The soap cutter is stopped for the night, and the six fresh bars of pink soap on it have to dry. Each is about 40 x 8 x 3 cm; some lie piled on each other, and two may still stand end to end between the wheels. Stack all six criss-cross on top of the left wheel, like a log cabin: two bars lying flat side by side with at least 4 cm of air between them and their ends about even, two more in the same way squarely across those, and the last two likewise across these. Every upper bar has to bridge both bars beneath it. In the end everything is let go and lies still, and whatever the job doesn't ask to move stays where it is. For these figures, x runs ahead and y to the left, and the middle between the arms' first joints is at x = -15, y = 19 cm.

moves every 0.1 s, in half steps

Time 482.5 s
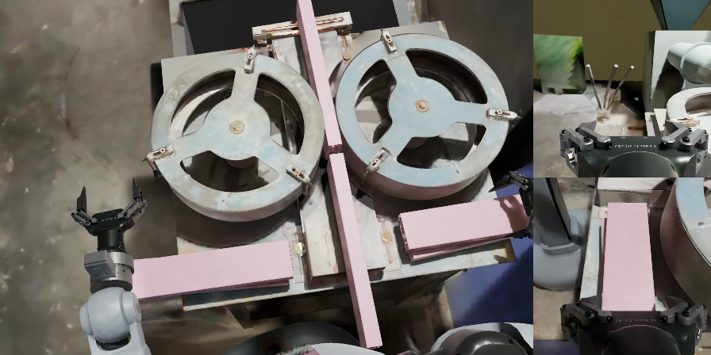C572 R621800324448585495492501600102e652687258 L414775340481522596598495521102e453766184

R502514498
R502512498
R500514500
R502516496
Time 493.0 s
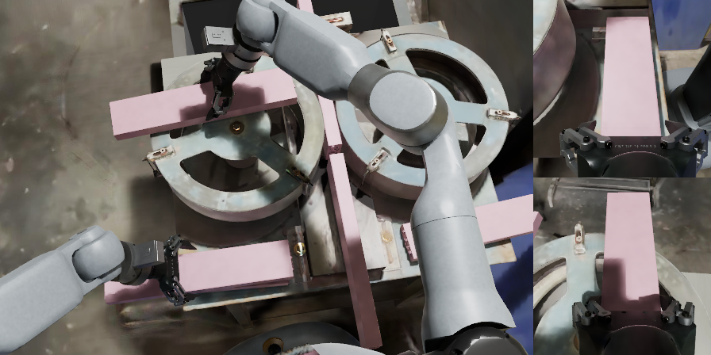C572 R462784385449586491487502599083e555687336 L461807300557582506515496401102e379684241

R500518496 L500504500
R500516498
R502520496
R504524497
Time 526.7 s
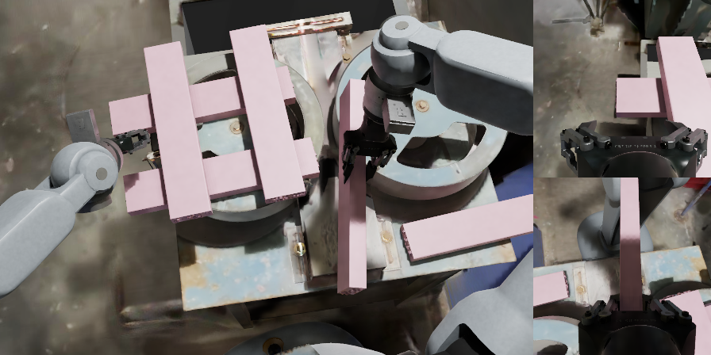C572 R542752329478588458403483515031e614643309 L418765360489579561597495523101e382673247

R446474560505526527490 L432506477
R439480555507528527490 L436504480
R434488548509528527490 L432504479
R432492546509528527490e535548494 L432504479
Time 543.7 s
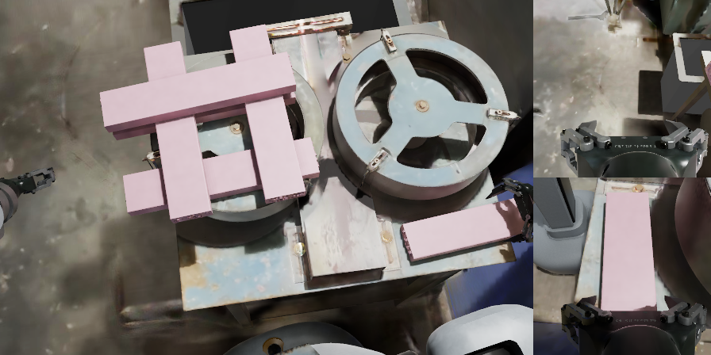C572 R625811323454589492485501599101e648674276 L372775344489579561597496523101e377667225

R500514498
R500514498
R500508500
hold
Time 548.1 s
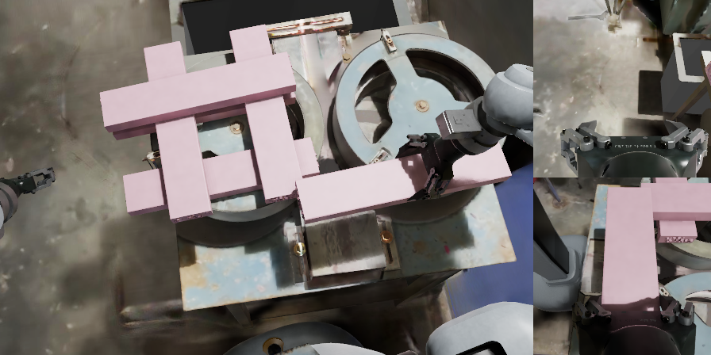C572 R561761332455589492486502599083e637646281 L372775344489579561597496523101e377667225

R424496509
R422496508
R425496507
R425496507
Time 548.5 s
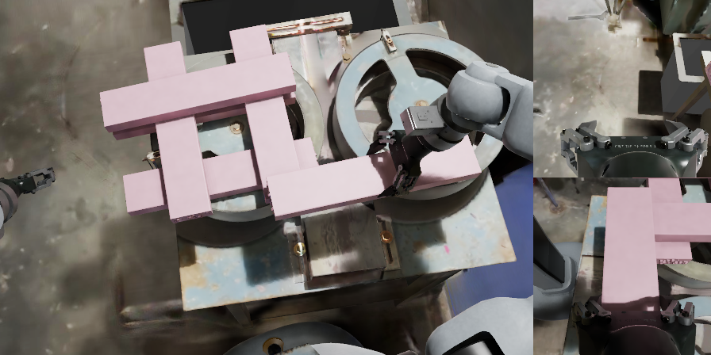C572 R547761333455589492486502599083e632645290 L372775344489579561597496523101e377667225

R422496508
R424496509
R426496509e458492545
R424496511e456494545
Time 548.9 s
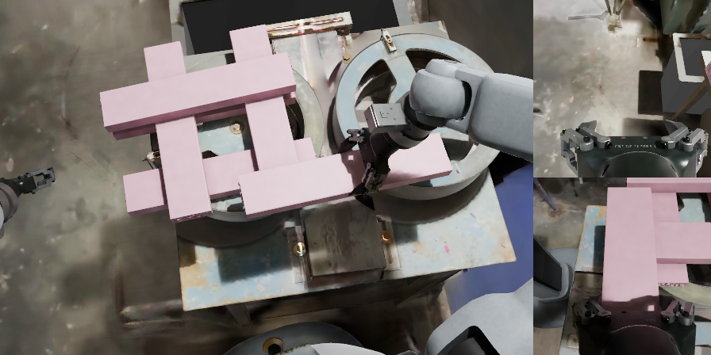C572 R533761335455589492486502599083e623643300 L372775344489579561597496523101e377667225

R424494511
R424494511
R424496513
R424494513
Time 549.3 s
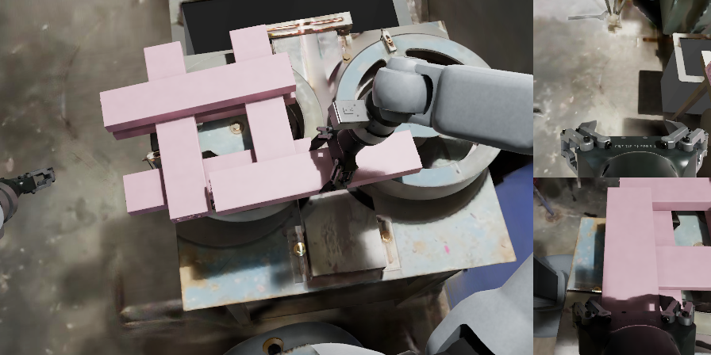C572 R519762336455589492486502599083e613642308 L372775344489579561597496523101e377667225

R424494513
R422494512
R424494511
R424494513
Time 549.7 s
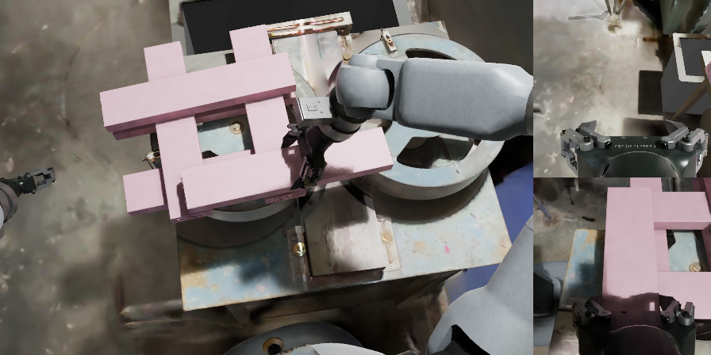C572 R505762338456589491485502599083e601641315 L372775344489579561597496523101e377667225

R422494512
R422492514
R422492512502500500490
R420492514
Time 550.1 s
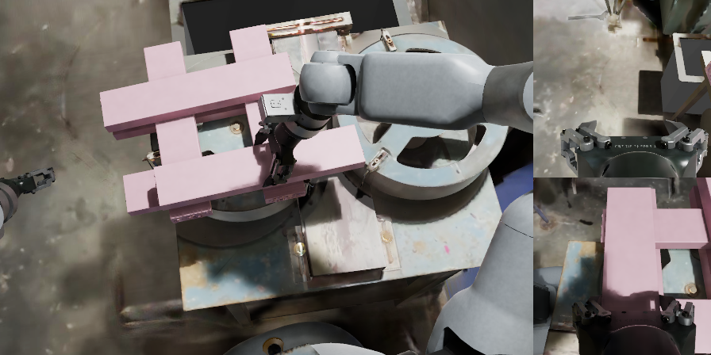C572 R491762339457590492486502599083e590641321 L372775344489579561597496523101e377667225

R420492512
R430494513e436492510
R442496511e443490505
R454498510
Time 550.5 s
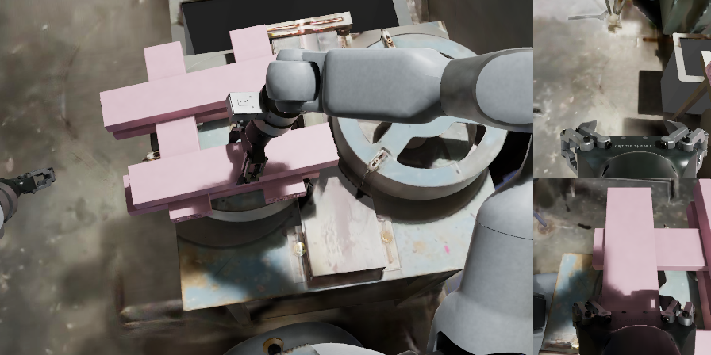C572 R480763340457590492485502599083e578641323 L372775344489579561597496523101e377667225

R462498511
R467494508
R471494506
R475496507
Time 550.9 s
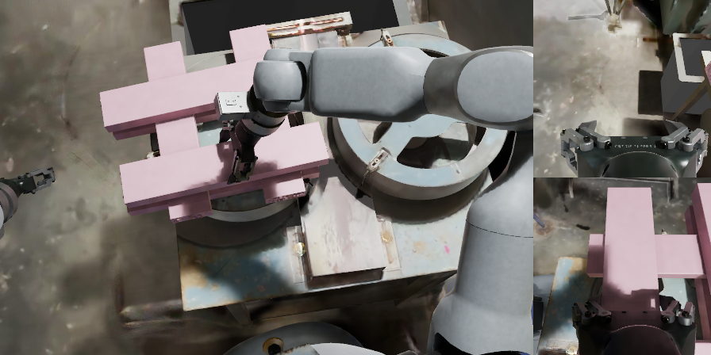C572 R475764341457590492485502599083e573642325 L372775344489579561597496523101e377667225

R477496505e478494497
R475496505e478492497
R477496507
R481496510
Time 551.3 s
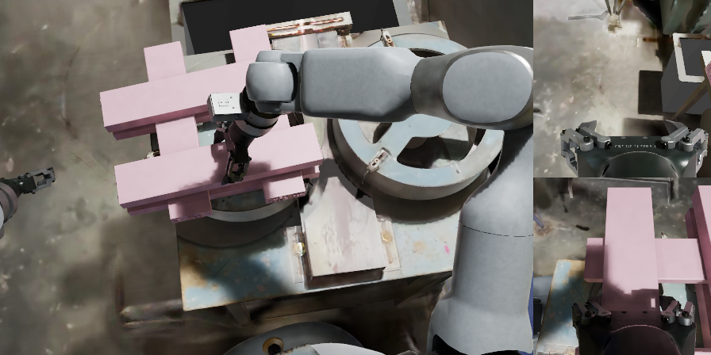C572 R473765341457590492485502599083e570642325 L372775344489579561597496523101e377667225

R485494506
R487490504
R489488505
R490490503
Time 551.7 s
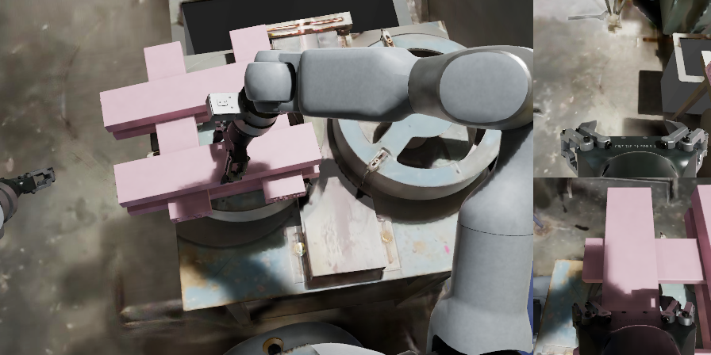C572 R472766342457590492486502599083e569642325 L372775344489579561597496523101e377667225

R490490503
R490490503
R492490503
R494494503
R496496501
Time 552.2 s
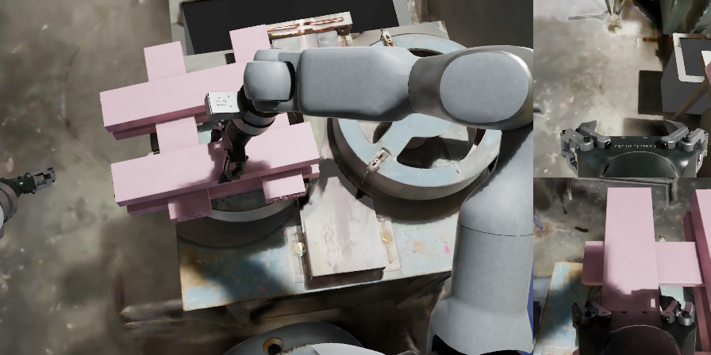C572 R471765342456589492486502599083e569642325 L372775344489579561597496523101e377667225

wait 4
R500506500
R500512500500502500490
R502516500
R504520499500502500490
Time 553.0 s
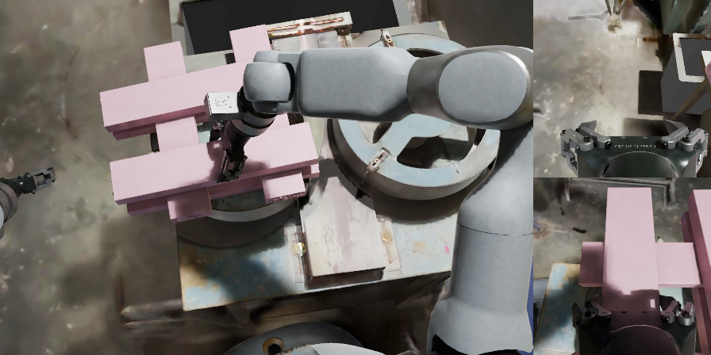C572 R470766343455589493486501599083e569643325 L372775344489579561597496523101e377667225

R504514499
R506516497
R506518499
R506516499
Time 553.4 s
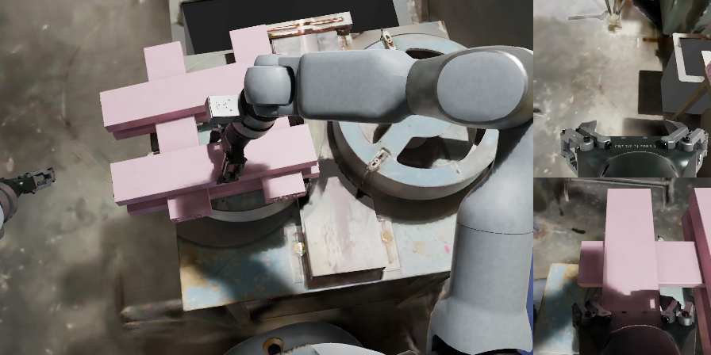C572 R470767342454589494487500599083e569644326 L372775344489579561597496523101e377667225

R500500500
R500500500500500500490
hold
hold
hold
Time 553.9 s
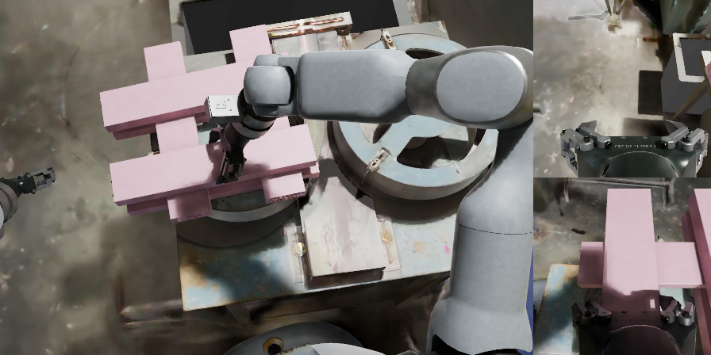C572 R470767342454589493487500599083e569644326 L372775344489579561597496523101e377667225

R502502500500500500520
R502500500500500500520
R506484501500500500517
R518478500499500496506
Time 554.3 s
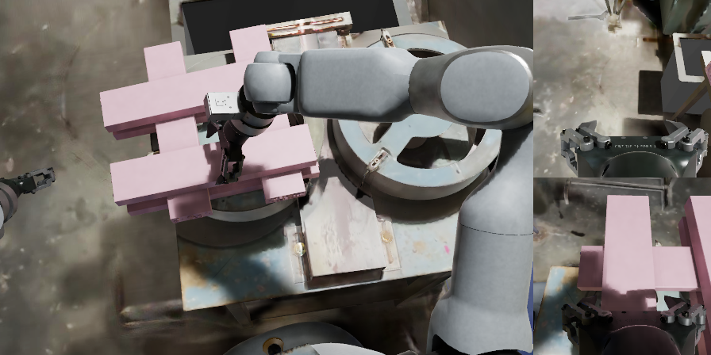C572 R469764343453588494486500599101e570642325 L372775344489579561597496523101e377667225

R522466503
R522464505
R526464505
R526466503
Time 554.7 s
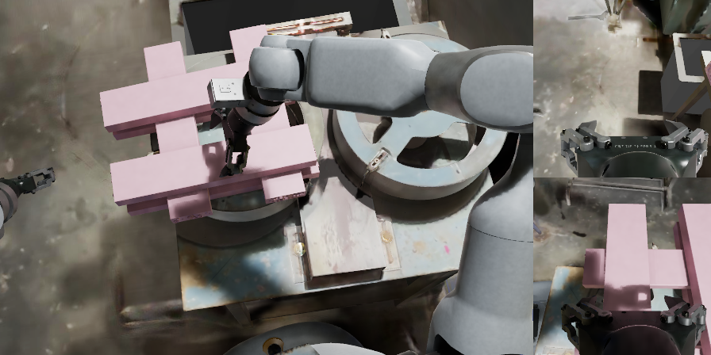C572 R472755344453588494486500599101e574638322 L372775344489579561597496523101e377667225

R530468504
R532470504
R524486503
R514502500e499490492
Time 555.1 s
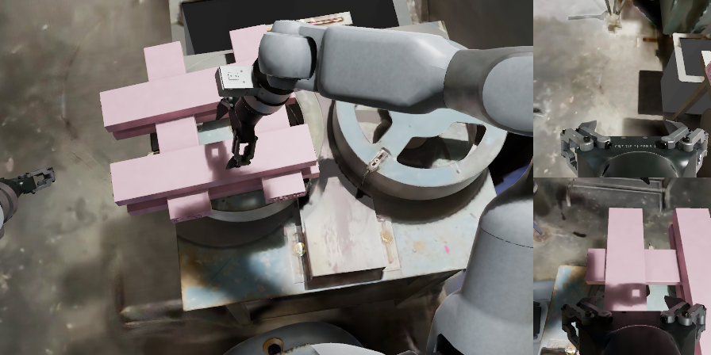C572 R475748345453588494486500599101e577634319 L372775344489579561597496523101e377667225

R511512495e492494497
R509510495
R509510495
R509510495
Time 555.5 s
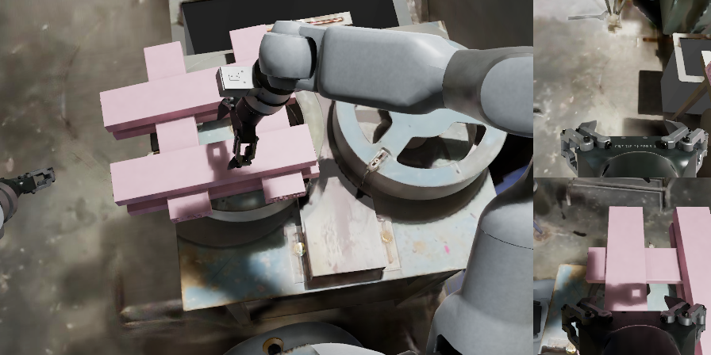C572 R476749345454588494486500599101e576633319 L372775344489579561597496523101e377667225

R506510497
R504506499
R502504498
hold
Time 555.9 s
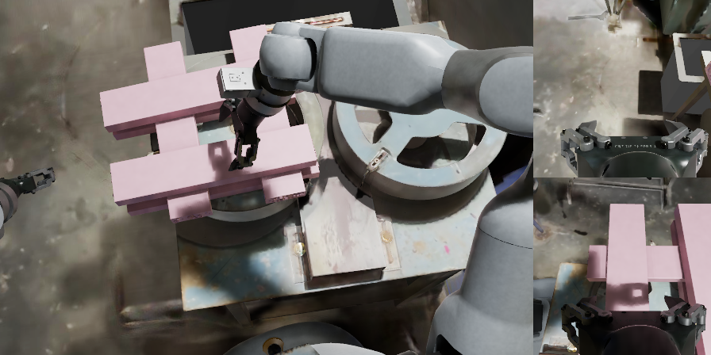C572 R476750345454589493486500599101e576634319 L372775344489579561597496523101e377667225

hold
hold
hold
hold
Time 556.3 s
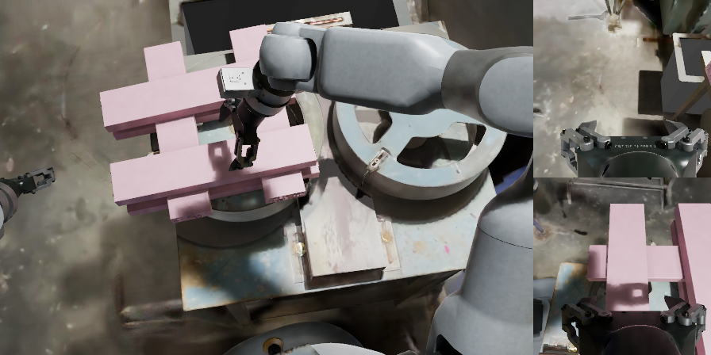C572 R476750345455589493486500599101e576634319 L372775344489579561597496523101e377667225

hold
hold
hold
hold
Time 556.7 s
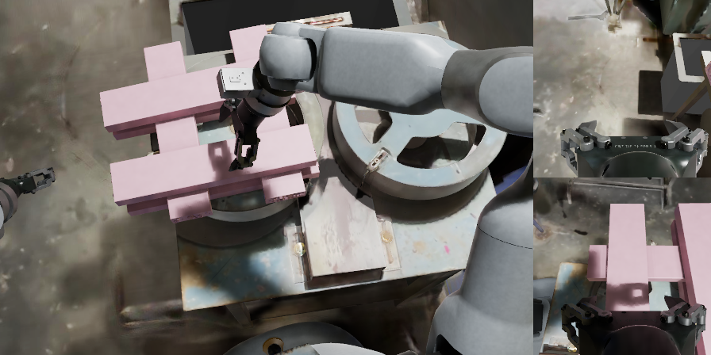C572 R476750345455589493486500599101e576634319 L372775344489579561597496523101e377667225

hold
hold
hold
hold
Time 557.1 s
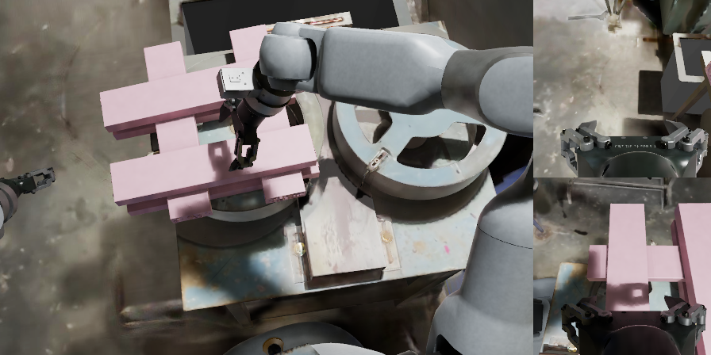C572 R476750345455589493486500599101e576634319 L372775344489579561597496523101e377667225

done
